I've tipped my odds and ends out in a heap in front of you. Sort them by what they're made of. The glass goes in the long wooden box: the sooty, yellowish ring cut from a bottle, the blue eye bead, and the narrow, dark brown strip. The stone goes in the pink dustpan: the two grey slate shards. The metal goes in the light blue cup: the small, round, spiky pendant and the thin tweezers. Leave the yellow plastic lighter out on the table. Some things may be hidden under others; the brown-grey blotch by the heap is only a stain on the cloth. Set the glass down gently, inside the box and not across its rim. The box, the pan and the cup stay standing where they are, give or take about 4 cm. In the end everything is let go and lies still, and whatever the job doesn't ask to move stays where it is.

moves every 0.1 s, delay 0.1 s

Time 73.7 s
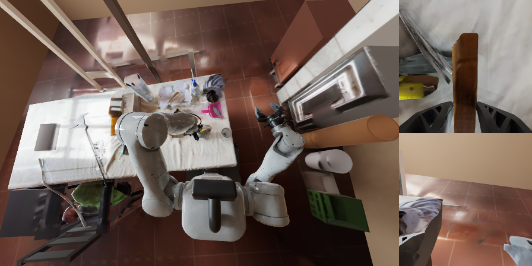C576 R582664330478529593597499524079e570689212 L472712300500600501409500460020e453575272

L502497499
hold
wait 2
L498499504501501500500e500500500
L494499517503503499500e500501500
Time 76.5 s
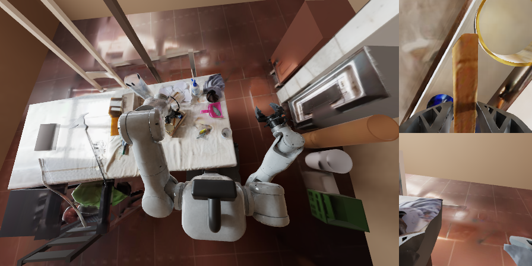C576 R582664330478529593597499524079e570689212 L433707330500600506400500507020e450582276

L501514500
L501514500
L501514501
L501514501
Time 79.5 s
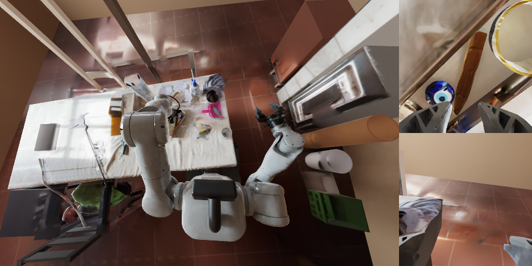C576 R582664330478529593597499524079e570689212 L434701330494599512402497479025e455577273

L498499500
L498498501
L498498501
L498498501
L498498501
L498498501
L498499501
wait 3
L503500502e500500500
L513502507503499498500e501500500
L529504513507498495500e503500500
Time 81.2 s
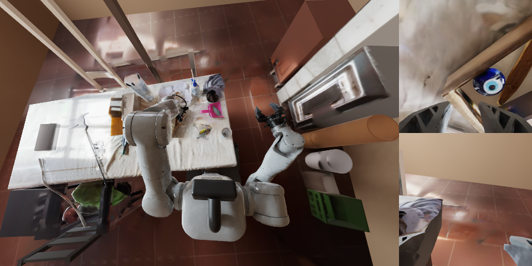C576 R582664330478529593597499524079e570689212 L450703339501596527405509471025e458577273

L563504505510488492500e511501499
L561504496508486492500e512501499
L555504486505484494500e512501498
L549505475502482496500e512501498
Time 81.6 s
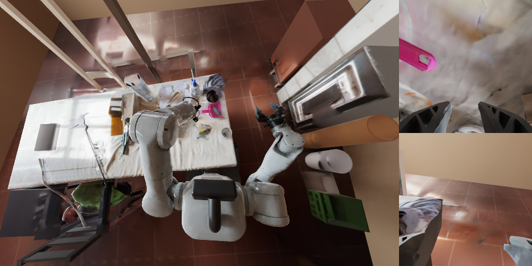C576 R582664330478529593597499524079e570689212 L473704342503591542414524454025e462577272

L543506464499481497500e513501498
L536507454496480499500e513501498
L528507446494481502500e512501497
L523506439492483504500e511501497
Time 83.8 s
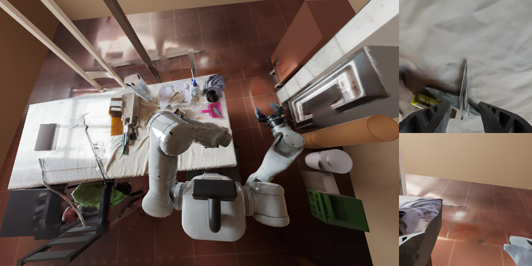C576 R582664330478529593597499524079e570689212 L493706289469594514458500409025e473578270

L499514500
L499514500
L500513501
L499513501
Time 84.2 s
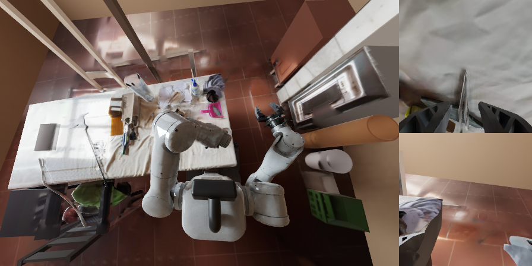C576 R582664330478529593597499524079e570689212 L494711288469594514457500409025e474582272

L499514501
L499514500
L500511500
L500507500
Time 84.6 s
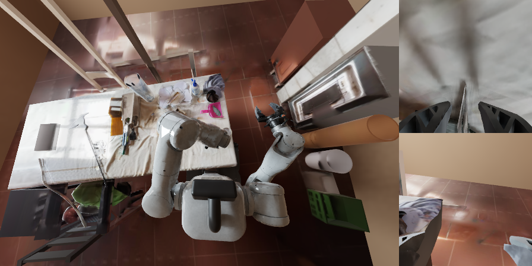C576 R582664330478529593597499524079e570689212 L493717288469594515458500409025e475586274

L500503501500500500476
L499501501500500500476
L500501501500500500490
hold
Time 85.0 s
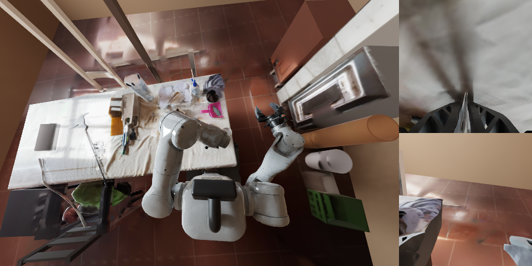C576 R582664330478529593597499524079e570689212 L493718288469594514458500409005e476587275

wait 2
L499496501
L499492501
L500488502
L501487501
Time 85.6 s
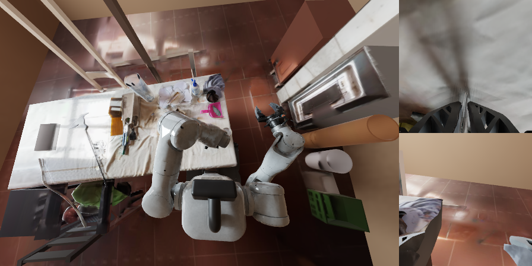C576 R582664330478529593597499524079e570689212 L493716288468594514458499409005e475586274

L502487501498499492497
L502488500495497484497
L499486502495496482497
L498485501495496482497
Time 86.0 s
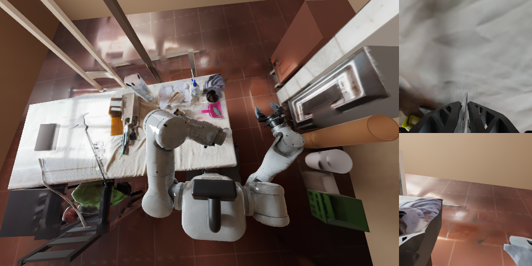C576 R582664330478529593597499524079e570689212 L494712288483598509460501408005e465581274

L498490501497497490497
L497496501
hold
hold
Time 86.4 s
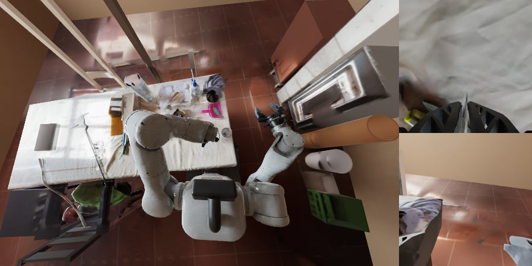C576 R582664330478529593597499524079e570689212 L494709288495600505463502407005e454578274

hold
L511495498498499495497e494500500
L541483495492495482497e478502502
L574461497486491467497e459507503
L589435508484489456497e448511501
L581414519487490454497e446514498
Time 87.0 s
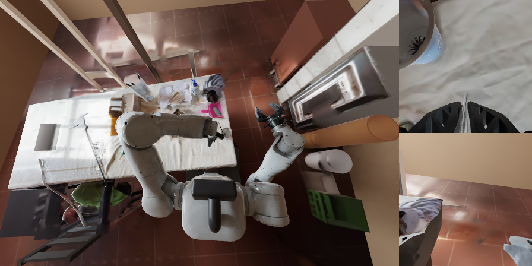C576 R582664330478529593597499524079e570689212 L515697286528595491471499404005e444579274

L558412527492492460497e453514495
L532437521496495473497e470510496
L511474510498498489497e488505498
L502495502
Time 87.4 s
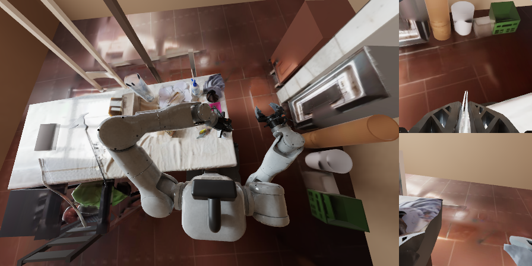C576 R582664330478529593597499524079e570689212 L535669294570570486480500402005e428583272

hold
hold
hold
L501505500
L501511500
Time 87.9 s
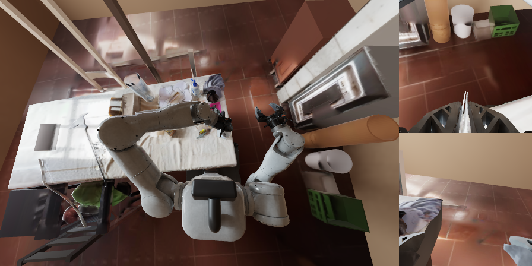C576 R582664330478529593597499524079e570689212 L535669294570570486480500402005e427584273

L500515500
L499515501
L499515501
L499516501
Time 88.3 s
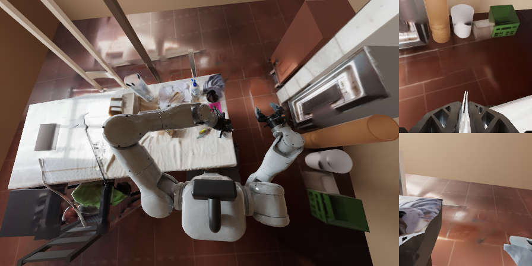C576 R582664330478529593597499524079e570689212 L535674295571569486480500402005e428587275

L499516500
L499515500
L499515500
L499516500
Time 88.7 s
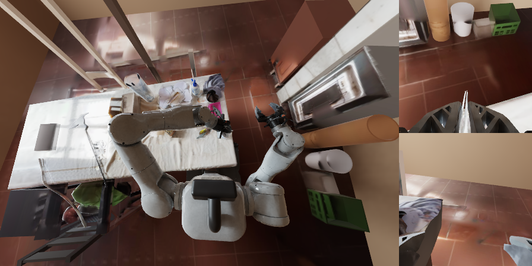C576 R582664330478529593597499524079e570689212 L535679294571569486480500402005e429589276

L499516500
L499516500
L499515501
L499515501
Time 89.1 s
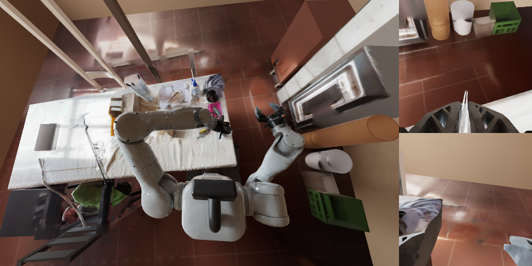C576 R582664330478529593597499524079e570689212 L535686294571569485480500402005e431593279

L499516501
L499516500
L499516500
L499515500
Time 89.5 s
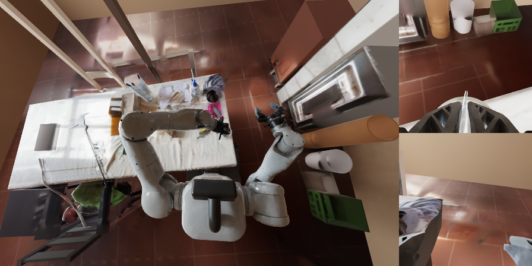C576 R582664330478529593597499524079e570689212 L535691295571569486480500402005e432596280

L499515500
L499516500
L499516500
L498516500
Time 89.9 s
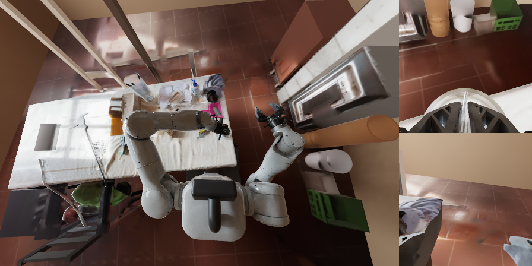C576 R582664330478529593597499524079e570689212 L536696294571569486480500402005e434598282

L499512500
L499508500e508498501
L499504501501500500514e507495500
L498502502501500501507
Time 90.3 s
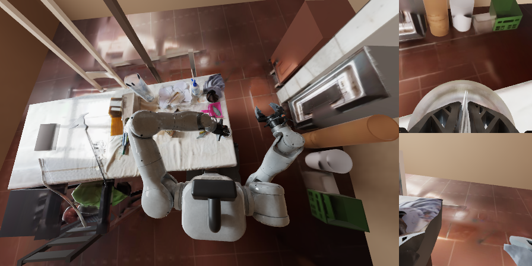C576 R582664330478529593597499524079e570689212 L536700294571569485480500402006e435600283

L499500502
L499500501
hold
hold
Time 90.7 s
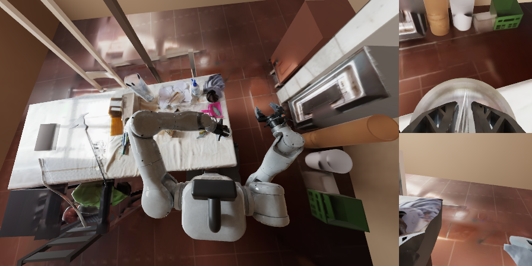C576 R582664330478529593597499524079e570689212 L535700294571569485480500402012e437598282

hold
L499495501502500509500
L499490501504500517500
L504482499505501518500
L503482499505501518500
L503483500505501518522
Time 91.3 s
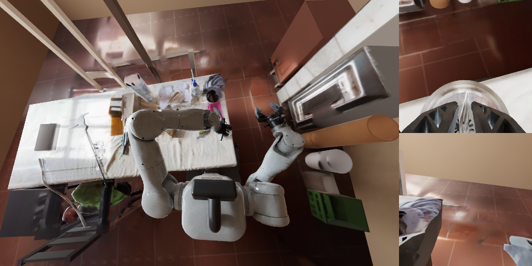C576 R582664330478529593597499524079e570689212 L534697294552584489481499402012e444590280

L504483501505501518522
L504483502502493511512
L504483502501484505500
L500485501500481503500
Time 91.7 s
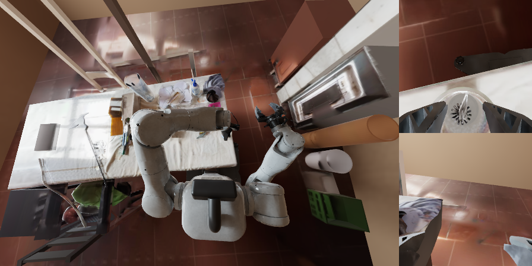C576 R582664330478529593597499524079e570689212 L535691295534594495489499401033e454581276

L501484498499483503500
L500484500499482503500
L501484500500482503500
L501491499501491502500
